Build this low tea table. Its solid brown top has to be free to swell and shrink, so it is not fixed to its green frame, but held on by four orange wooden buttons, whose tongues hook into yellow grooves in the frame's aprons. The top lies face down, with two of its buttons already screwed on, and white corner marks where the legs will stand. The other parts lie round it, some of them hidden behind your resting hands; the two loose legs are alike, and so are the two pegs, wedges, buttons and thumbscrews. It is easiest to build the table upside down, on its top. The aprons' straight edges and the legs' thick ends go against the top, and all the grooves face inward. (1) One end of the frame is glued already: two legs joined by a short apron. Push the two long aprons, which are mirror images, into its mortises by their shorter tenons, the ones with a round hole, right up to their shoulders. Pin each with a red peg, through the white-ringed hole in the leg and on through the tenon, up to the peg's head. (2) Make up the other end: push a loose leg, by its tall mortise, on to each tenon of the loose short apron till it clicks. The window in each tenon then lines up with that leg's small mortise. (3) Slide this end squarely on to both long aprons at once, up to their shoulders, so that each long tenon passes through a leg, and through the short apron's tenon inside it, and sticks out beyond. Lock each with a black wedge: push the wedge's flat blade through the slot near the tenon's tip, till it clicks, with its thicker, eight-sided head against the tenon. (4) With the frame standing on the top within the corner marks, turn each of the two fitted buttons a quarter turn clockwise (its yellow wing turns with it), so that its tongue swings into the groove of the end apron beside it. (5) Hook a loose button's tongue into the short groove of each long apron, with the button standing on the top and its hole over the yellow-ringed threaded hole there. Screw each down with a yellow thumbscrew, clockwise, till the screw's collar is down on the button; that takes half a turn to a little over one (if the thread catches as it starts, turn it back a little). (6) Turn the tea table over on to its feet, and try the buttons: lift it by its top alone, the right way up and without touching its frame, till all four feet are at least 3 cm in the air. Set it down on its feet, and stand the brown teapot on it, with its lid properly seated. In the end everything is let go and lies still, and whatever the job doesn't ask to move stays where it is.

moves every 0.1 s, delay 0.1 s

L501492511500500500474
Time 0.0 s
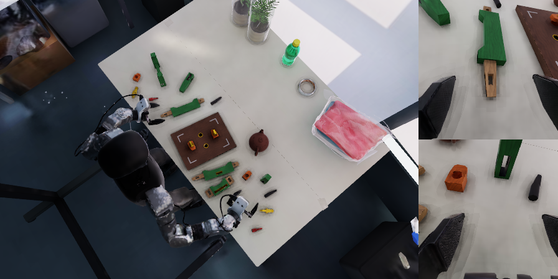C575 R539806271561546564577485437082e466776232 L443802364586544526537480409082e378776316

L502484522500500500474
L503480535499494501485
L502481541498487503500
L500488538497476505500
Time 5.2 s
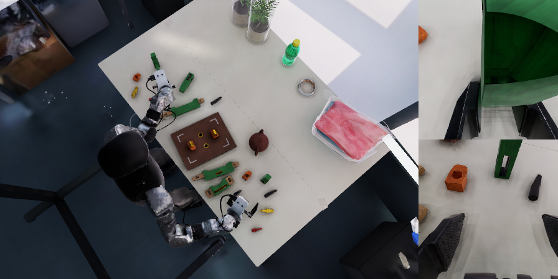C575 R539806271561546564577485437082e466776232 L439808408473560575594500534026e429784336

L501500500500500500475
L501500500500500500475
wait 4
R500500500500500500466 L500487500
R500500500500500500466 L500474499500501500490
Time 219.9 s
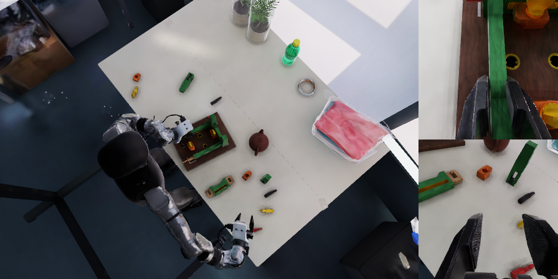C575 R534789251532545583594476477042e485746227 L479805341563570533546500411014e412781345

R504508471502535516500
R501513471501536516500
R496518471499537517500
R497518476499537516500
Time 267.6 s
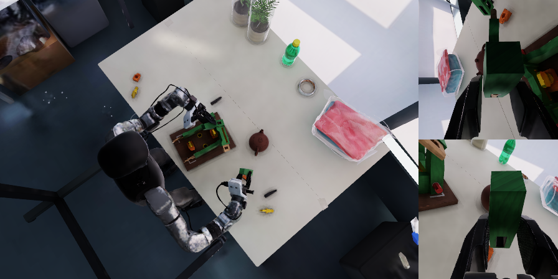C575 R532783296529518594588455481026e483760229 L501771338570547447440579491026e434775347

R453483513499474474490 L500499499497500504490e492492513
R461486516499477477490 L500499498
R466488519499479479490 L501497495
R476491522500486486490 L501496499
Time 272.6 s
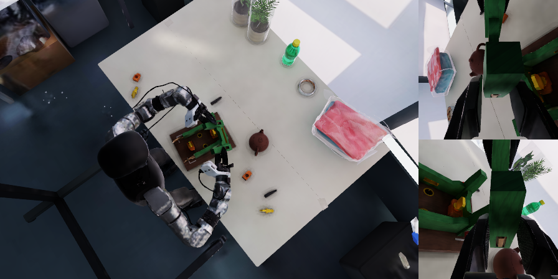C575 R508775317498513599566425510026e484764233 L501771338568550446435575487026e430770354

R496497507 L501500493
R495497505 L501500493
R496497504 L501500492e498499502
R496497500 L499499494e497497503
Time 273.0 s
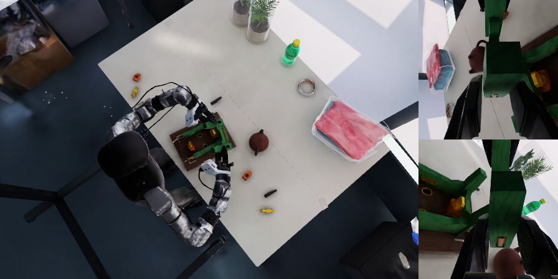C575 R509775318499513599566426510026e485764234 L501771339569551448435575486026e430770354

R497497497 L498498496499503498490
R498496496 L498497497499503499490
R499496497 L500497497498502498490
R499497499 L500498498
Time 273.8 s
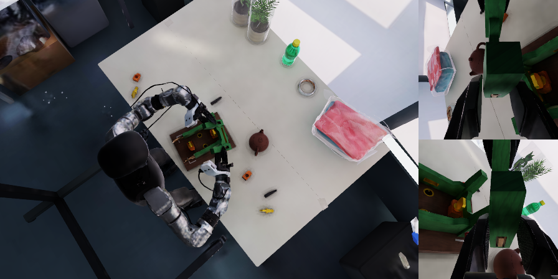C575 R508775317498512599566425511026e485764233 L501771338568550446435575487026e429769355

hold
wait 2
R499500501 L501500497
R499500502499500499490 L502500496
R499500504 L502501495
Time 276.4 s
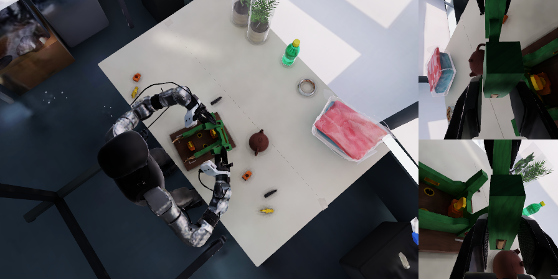C575 R508774317497512599564424511032e485764233 L501771337568549445435575488026e428768356

R505504486498502501500 L501501505
R506503483498503501500 L501501505
R506501489499503500500 L501501504
R506501490 L500501504
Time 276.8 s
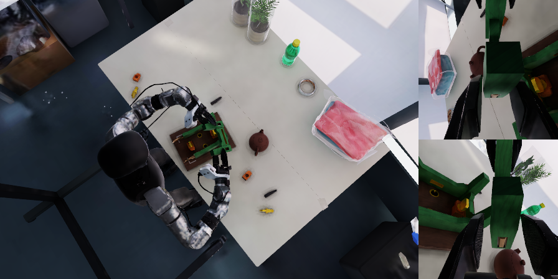C575 R507774314495511599565425512039e484763231 L501771336568549445435575488026e428768355

R506502490 L500500503
R507503489498502500500
R507502489498502500500
R507503489497503500500
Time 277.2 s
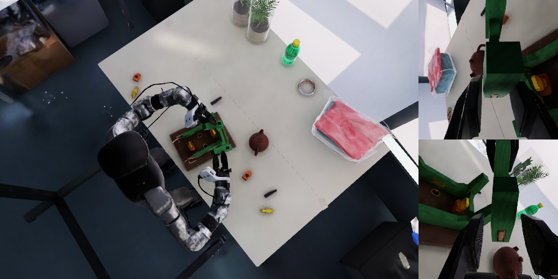C575 R507773311495511599565424511039e483762230 L501771337568549446435575487026e428768356

R506503490497503501500
R506503493498502500500
R504502496
R506504497498502500500
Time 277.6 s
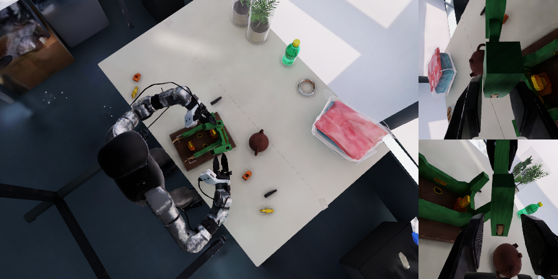C575 R507773309495511599565425512039e482761229 L501771337568550446435575487026e428768356

R506504497498503501500
R506504497498503501500
R506504497498503501500
R505504498498503500500
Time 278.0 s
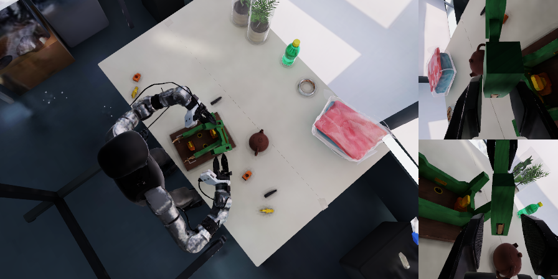C575 R507773309495511599565425512039e482760229 L501771337568550446435575487026e428768356

R504503499
R502502499
hold
hold
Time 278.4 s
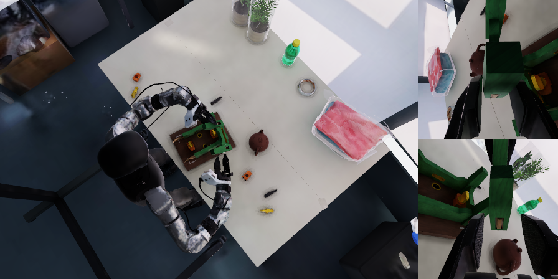C575 R509774308498513599565425511039e482760228 L501771337568550446435575487026e428768356

hold
hold
hold
R501503502496498505517 L486501500
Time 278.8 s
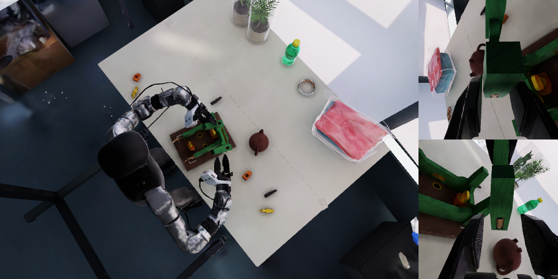C575 R509774308498513599565425511039e482760229 L501771337568550446435575487026e427768356

R503506504492497511517 L471502499
R508512509487497519510 L453503493497500503490
R511519510483497523500 L445502487494500505490
R515524512480496527500 L439505482488497515490
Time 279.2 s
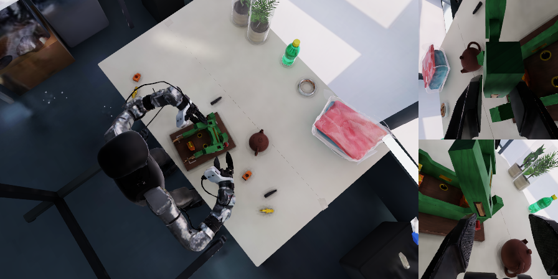C575 R510775311491522597572434522055e486759231 L490774338567552447433572485026e418770356

R516528511478496529500 L438508479484494523490e448491499
R516529512478496530500 L440512477481492529490e451484499
R514530511478496529500 L442516476479491531490
R510527511479497526500 L450518476478491529490
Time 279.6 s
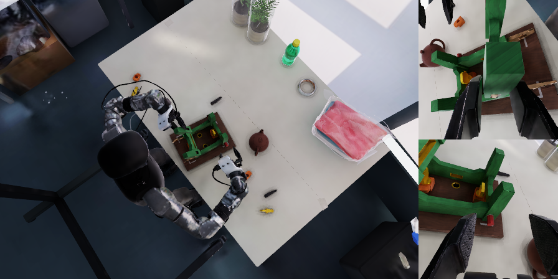C575 R515782316475540588585466539056e494759243 L468778333556560443417546468026e400768355

R507526511481497524500 L455521480479491529490
R499524515486498518500 L468526486483493524490e478488494
R494522518490499511500 L477531490487495520490e485491496
R494515511494499505500 L487534493491497512490
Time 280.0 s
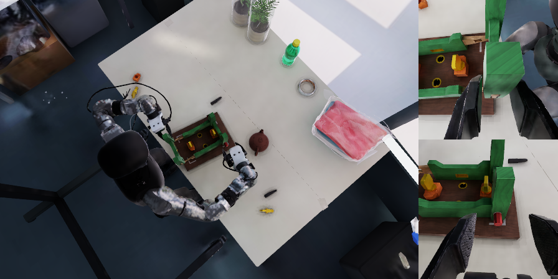C575 R516790322461547579589496546056e499760256 L454786327543563435412510453026e390766352

R497506506497499501500 L494534494494499506490
R500501502 L496524497498500503490
R499499503 L496513497
R499498503 L496505497
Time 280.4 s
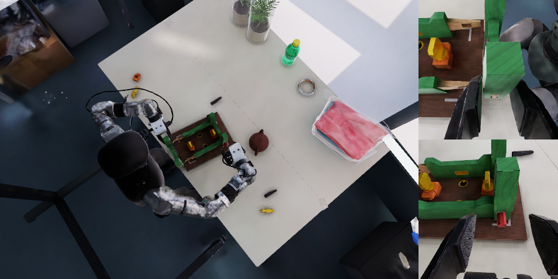C575 R515793323460549577589501546056e499761259 L452794326540562433413502451026e388766350

R499498503 L496504497
R499499502 L496504497
L496504497
L497503498
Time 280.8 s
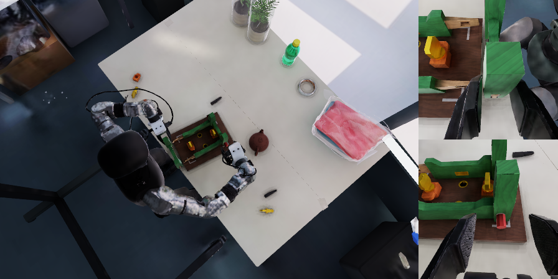C575 R515793324459549577588500547056e499761259 L452795326539562432413501451026e388766350

L499501499
hold
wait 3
R501501504500498500500
R501502508500495500500
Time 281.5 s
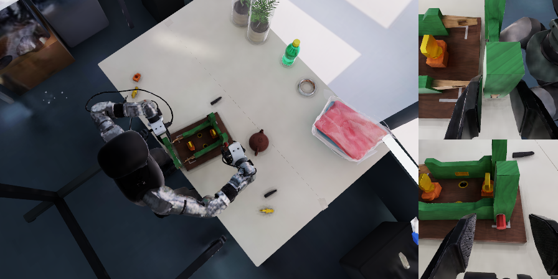C575 R515793324459549577588501547056e499761260 L451796326539562432413500451026e388766350

R499505510500496499500
R497509508
R497508505
R497506506
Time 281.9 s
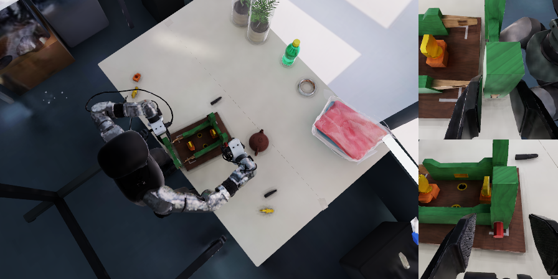C575 R514794328456549575586501551056e499761265 L451796326539562432413500451026e388766350

R497505506
R496504507
R497504506
R498503504
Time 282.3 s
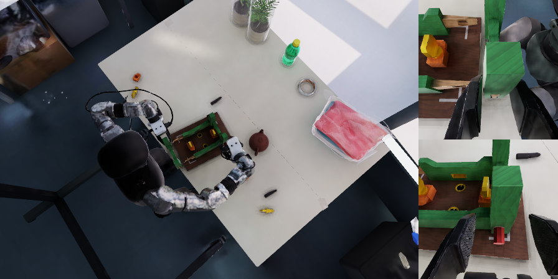C575 R513796330456550575586501551056e499762266 L451796326539562432413500451026e388766350

R498503504
R497503506
R497502505
R499501502
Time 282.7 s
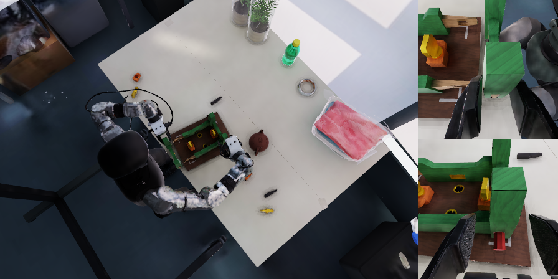C575 R512797332456549575586501551056e498763267 L451796326539562432413500451026e388766350

hold
hold
R500500500500500500460
R500500500500500500460
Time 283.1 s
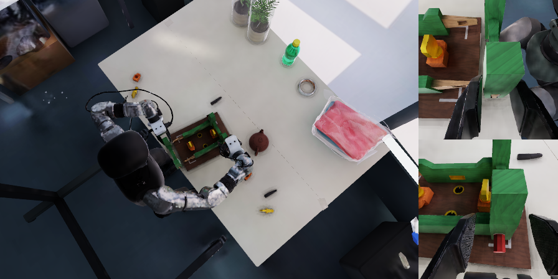C575 R512797332455549575586501551049e498763268 L451796326539562432413500451026e388766350

R501501500499501500460
R499502499499499500475
R499502499499499500475
R499501499499500500475
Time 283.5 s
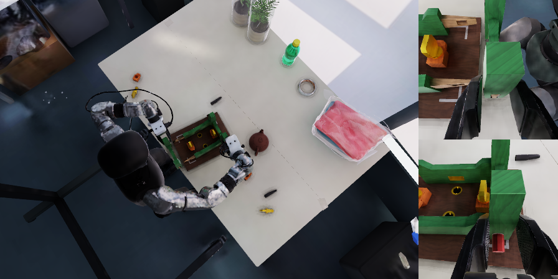C575 R512797332456549575586500550026e498763268 L451796326539562432413500451026e388766350

hold
hold
hold
hold
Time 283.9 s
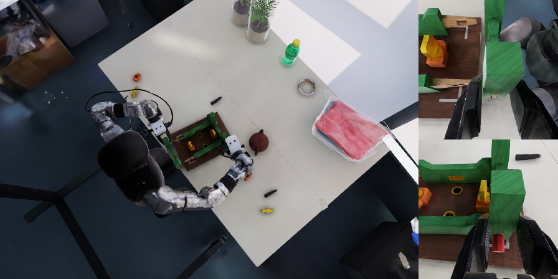C575 R512797332457550575587500550026e498763268 L451796326539562432413500451026e388767350

hold
L502500499500499500490
L504500499499498500490
L506500498499497499490
L507500498499497499490
L504500499
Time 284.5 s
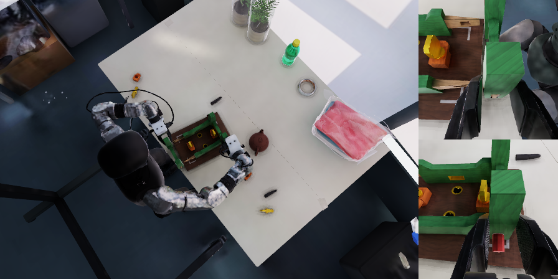C575 R512797332457550575587500550026e498763267 L453796325540561432414500449026e389767350

L502500499
hold
hold
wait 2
L501499501
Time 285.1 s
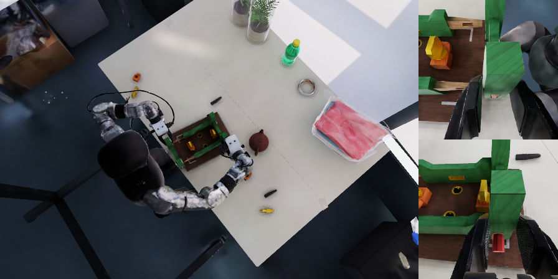C575 R512797332457550575587500550026e498763267 L454796325541561432415499448026e389768350

L502499502501499499490
L503499502
L505499503
L506499504
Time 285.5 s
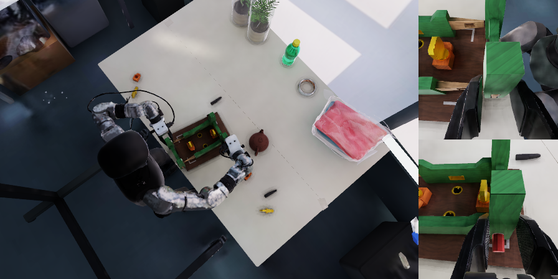C575 R512797332457550575587500550026e498763267 L454795325542561433415501447026e389768350

L505501504
L505501504
L505501504
L503501503
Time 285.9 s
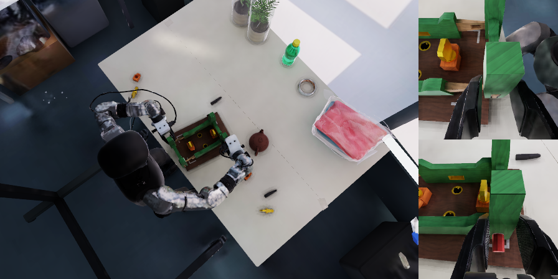C575 R512797332457550575587500550026e498763267 L456795326542561433415501447026e391768351

L501501502
L500501502
L500501502
hold
hold
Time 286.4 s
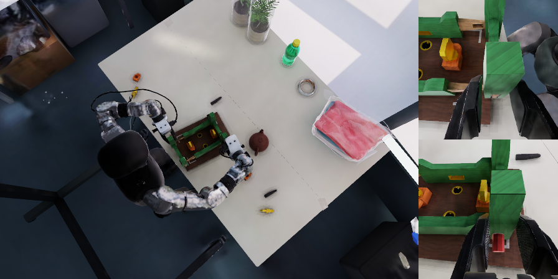C575 R512797332457550575587500550026e498763267 L457795327542561433415501447026e392769351

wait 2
L504500503
L507501504
L508501505
L504502503
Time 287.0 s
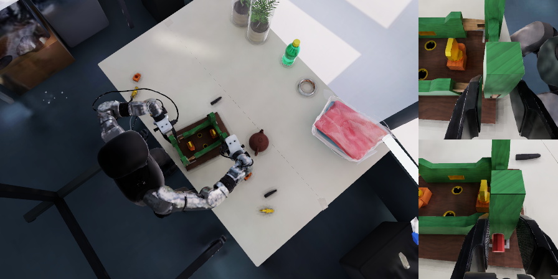C575 R512797332457550575587500550026e498763267 L459795328543561433415501447026e394769352

L504502503
L505502503
L507501504
L506501503
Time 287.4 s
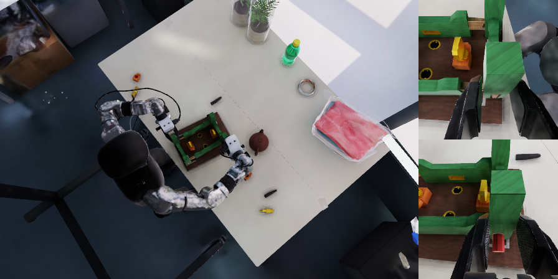C575 R512797332457550575587500550026e498763267 L460796329542561433415501447026e396770353

L504501502
L502501501
hold
hold
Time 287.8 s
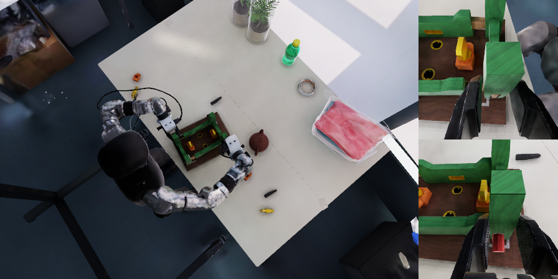C575 R512797332457550575587500550026e498763267 L461796329542561433415500448026e397770353

hold
L505500503
L510500506
R499500499 L512501508500498500490
L511502507
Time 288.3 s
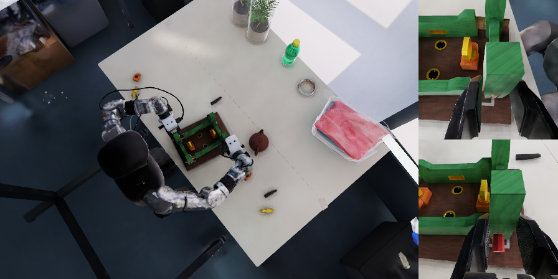C575 R512797332457550575586500550026e498763267 L463796331542561433415501448026e399770354

R499500499 L509501505
R498500499 L507501505
R498500499 L506501504
R498500500 L504501503
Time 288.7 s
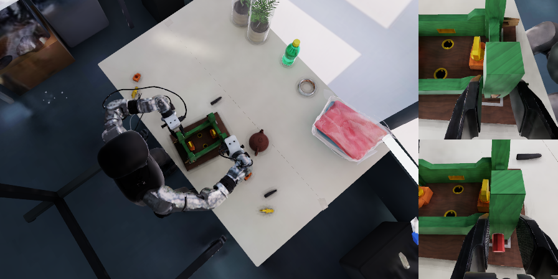C575 R512797332457550575586499550026e498763267 L466796332542561433415500447026e402770354

L504500503e500496503
R500500501 L503500502501497499490e498495503
R501500502 L501501501500497499490
R501501500500501501490 L501501502500499499490
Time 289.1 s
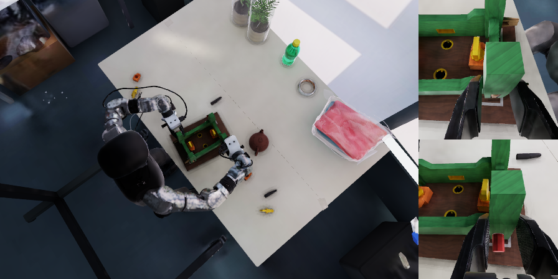C575 R512797332457550575587500550026e498763266 L466796332541561432415500448026e402770355

R501500498501503501490 L501500504500501499490
R500500496501505500490 L501501505500503500490
R500500495500506501490 L502500505501503500490
R500500497500504501490 L501501504
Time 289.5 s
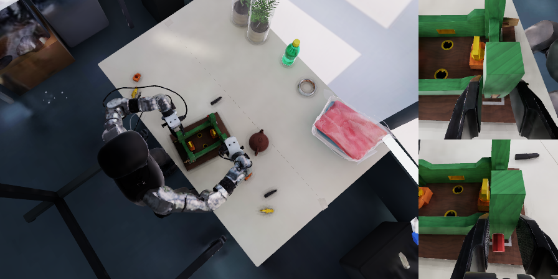C575 R512797331459550577588499548026e498763264 L466796332540561431413500450026e402769355

L501500503
L501500502
L501500502
L501500502
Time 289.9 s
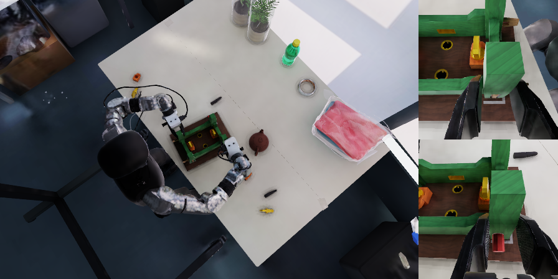C575 R512797330460550577589499546026e498763263 L466796333538561431413500452026e403769356

L501500502
L501500502
L501500502
L501500502
L501500502
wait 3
L501500501500500500518
L501500501500500500518
L500500500500500500514
L497499495
L497499496
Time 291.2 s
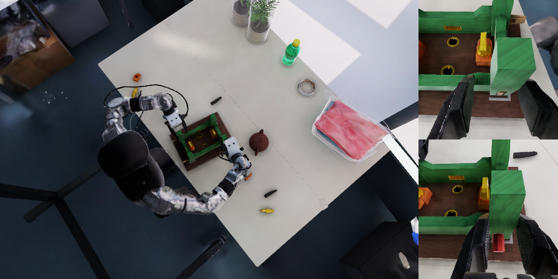C575 R512797330461550577589499546026e498763263 L467796334541562433414502450042e403769356

L497500497
L498500497
L494491507
L489481518
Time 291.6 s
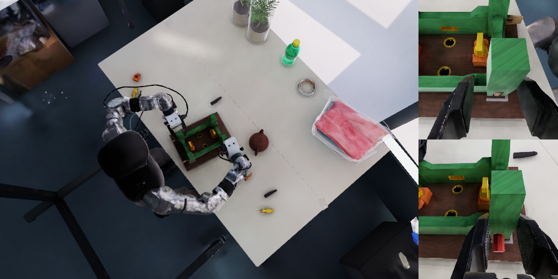C575 R512797330461550577589499546026e498763263 L466796334539562432413501451042e402769356

L492480524497489495500
L498483524495477490500
L507488523494468488500e470498487
L515489524494465487500e477502486
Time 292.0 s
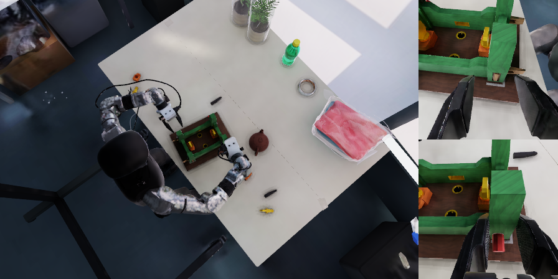C575 R512797330461550577589499546026e498763263 L463792341553557437422502437042e396767355

L521494524494464489500
L522497524493463491500
L523500524493463495500
L523503525493462498500
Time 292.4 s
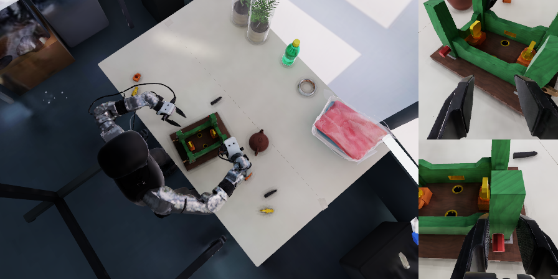C575 R512797330461550577589499546026e498763263 L470790349582544463458503409042e391770349

L524505525492462502500
L523507525492463505500
L523510526491464510500
L523513526491465514500
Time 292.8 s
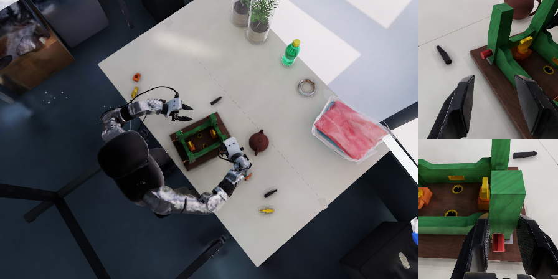C575 R512797330461550577589499546026e498763263 L480790358591542500503494400042e399778345

L523517526491468521500
L521522527492471526500
L519526527494477529500
L517529526495481530500
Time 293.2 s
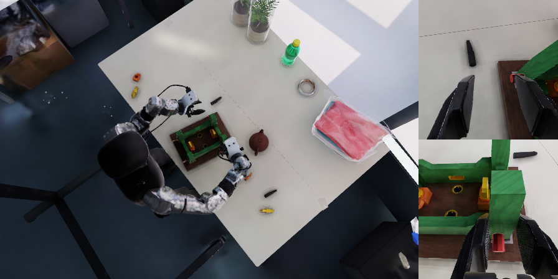C575 R512797330461550577589499546026e498763263 L492792368576560527541488410042e424781344

L514532524498487525500
L514535517500493519500
L508525510502497511500
L505511504503500505500
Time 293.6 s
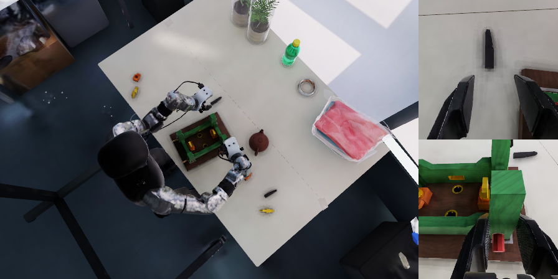C575 R512797330461550577589499546026e498763263 L497802375553578534557497418042e438774345

L503501501e499498504
L503497499
L504498497
L504497497
